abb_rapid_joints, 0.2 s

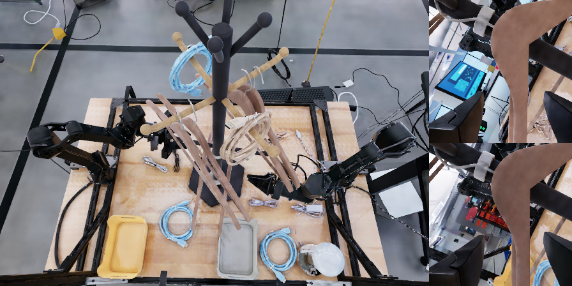R joints 30 76 20 60 44 61, -59 -103 218, 26 97 3, 47 -10 -87, 46. L joints 35 78 20 60 50 61, 73 112 215, -27 -96 3, -47 10 -88, 45. Camera -308 11 1026, 42 1 -91, 2 -100 0
T_ROB_R: MoveAbsJ [29.9,76.4,19.8,60.0,44.0,60.6], vmax, fine, tool0;
T_ROB_R: g_MoveTo 45.7;
T_ROB_L: MoveAbsJ [34.9,78.3,20.2,59.6,50.0,61.0], vmax, fine, tool0;
T_ROB_L: g_MoveTo 44.9;

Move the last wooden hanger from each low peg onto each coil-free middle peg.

T_ROB_R: MoveAbsJ [29.8,80.6,21.1,62.1,43.1,61.0], vmax, fine, tool0;
T_ROB_R: g_MoveTo 46.5;
T_ROB_L: MoveAbsJ [34.6,83.2,21.2,63.3,49.0,61.1], vmax, fine, tool0;
T_ROB_L: g_MoveTo 46.3;
